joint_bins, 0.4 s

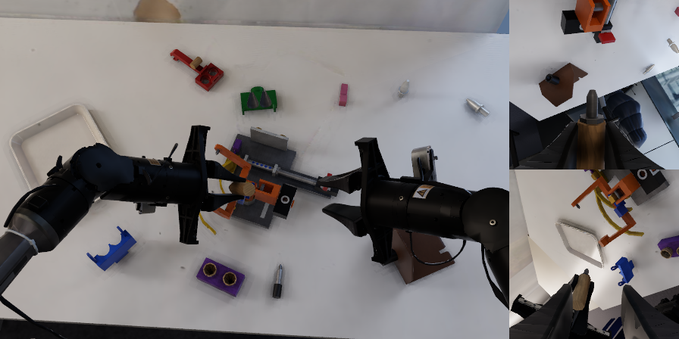R joints 8 67 -53 49 55 52, 247 -96 274, 34 70 -63, -73 -23 -65, 34. L joints -25 78 -55 -55 48 -69, 267 45 235, 23 -73 -64, 92 -5 39, 18. Camera -1 -14 873, 43 4 -90, 6 -100 -2

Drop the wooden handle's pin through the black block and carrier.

141 140 124 160 127 160 84 128 128 129 127 127 130 0
